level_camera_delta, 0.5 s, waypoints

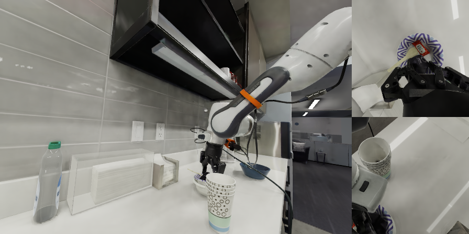R 167 221 594, -9 98 18, 44 20 -88, 66. Camera 299, -1 -8 100, 100 -6 0

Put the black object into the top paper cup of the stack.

R500500499501499501499
